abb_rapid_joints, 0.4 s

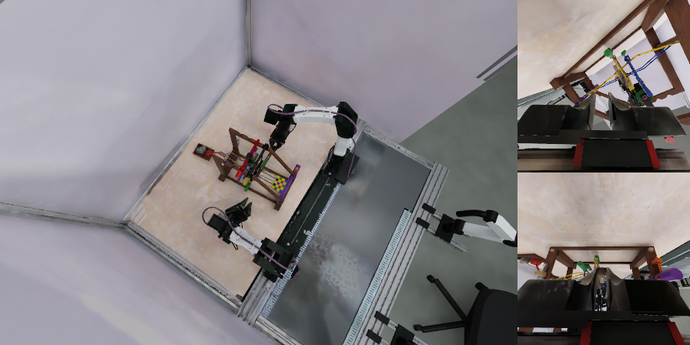R joints 14 100 77 -62 -14 102, 314 -146 112, 0 28 -96, -100 -4 -1, 16. L joints 2 92 46 -28 54 -67, 276 160 109, 20 -80 -57, 80 -20 56, 23. Camera 128 300 1298, 15 -24 -96, -84 -54 1
T_ROB_R: MoveAbsJ [13.9,100.3,76.6,-61.9,-14.3,102.1], vmax, fine, tool0;
T_ROB_R: g_MoveTo 15.7;
T_ROB_L: MoveAbsJ [1.9,91.5,46.1,-28.0,54.2,-67.1], vmax, fine, tool0;
T_ROB_L: g_MoveTo 23.5;

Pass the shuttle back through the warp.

T_ROB_R: MoveAbsJ [5.8,99.6,75.6,-65.6,-15.2,91.1], vmax, fine, tool0;
T_ROB_R: g_MoveTo 0.0;
T_ROB_L: MoveAbsJ [4.2,90.2,43.6,-20.1,63.7,-46.6], vmax, fine, tool0;
T_ROB_L: g_MoveTo 22.9;
